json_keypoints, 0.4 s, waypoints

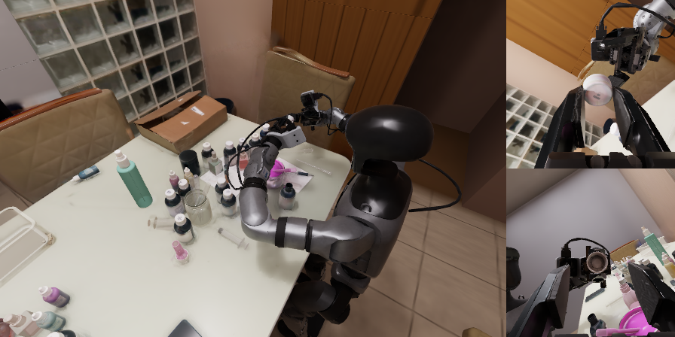R 300 -186 212, 22 86 46, 86 5 -51, 58. L 302 -133 216, 13 -99 10, -49 -15 -86, 27. Camera 22 442 654, 41 -57 -72, -81 -59 0
{"right": {"points": [273.1, -289.7, 157.0, 266.3, -188.2, 231.7, 332.9, -184.2, 191.8]}, "left": {"points": [286.5, -14.1, 204.5, 290.7, -136.0, 195.8, 313.7, -129.1, 236.2]}}

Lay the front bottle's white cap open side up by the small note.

{"right": {"points": [273.1, -289.6, 157.1, 266.1, -188.1, 231.8, 333.0, -184.1, 191.8]}, "left": {"points": [286.6, -14.7, 206.1, 296.9, -134.6, 209.5, 306.8, -131.6, 226.6]}}
